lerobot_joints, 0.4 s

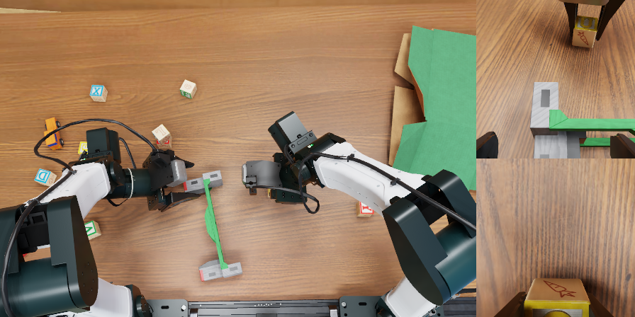R joints 32 104 57 -33 -16 -57, 263 -34 26, 0 31 -95, 100 1 0, 29. L joints 10 97 41 -30 60 86, 268 144 80, 17 -85 -50, -98 -19 -1, 64. Camera 37 37 882, 33 1 -94, -2 -100 -1
{"right_j1.pos": 32.4, "right_j2.pos": 104.4, "right_j3.pos": 57.0, "right_j4.pos": -32.8, "right_j5.pos": -15.7, "right_j6.pos": -57.4, "right_grip.pos": 30, "left_j1.pos": 9.8, "left_j2.pos": 97.3, "left_j3.pos": 41.0, "left_j4.pos": -30.2, "left_j5.pos": 59.7, "left_j6.pos": 86.4, "left_grip.pos": 65}

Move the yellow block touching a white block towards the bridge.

{"right_j1.pos": 32.4, "right_j2.pos": 104.3, "right_j3.pos": 57.1, "right_j4.pos": -33.0, "right_j5.pos": -15.7, "right_j6.pos": -57.4, "right_grip.pos": 70, "left_j1.pos": 9.6, "left_j2.pos": 102.0, "left_j3.pos": 37.6, "left_j4.pos": -19.9, "left_j5.pos": 59.7, "left_j6.pos": 84.3, "left_grip.pos": 65}
